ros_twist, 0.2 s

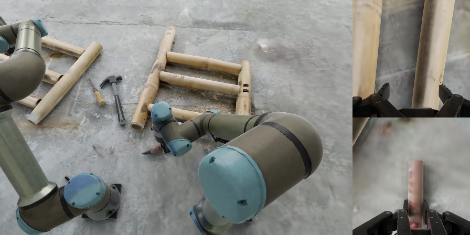R 245 27 26, -1 0 -100, -94 -34 1, 26. L 634 746 116, 0 0 -100, 97 -24 0, 87. Camera -155 -17 952, 52 -1 -85, 1 -100 2

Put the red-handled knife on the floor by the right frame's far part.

right_twist: {linear: {x: 0.001, y: 0.002, z: 0.060}, angular: {x: 0.00, y: 0.00, z: 0.00}}
right_gripper: {position: 0.000}
left_twist: {linear: {x: 0.000, y: 0.000, z: 0.000}, angular: {x: 0.00, y: 0.00, z: 0.00}}
left_gripper: {position: 0.088}
